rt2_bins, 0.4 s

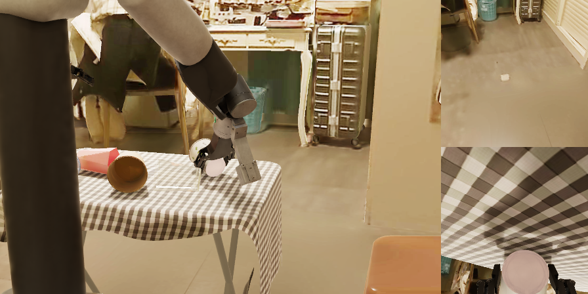R 435 -193 31, 54 36 -76, -63 77 -9, 59. L 578 230 193, 81 -11 -57, -15 -99 -2, 70. Camera -850 -538 456, 93 24 -28, 25 -97 0

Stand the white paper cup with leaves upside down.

0 137 127 140 85 119 167 53 128 128 128 128 128 128 0
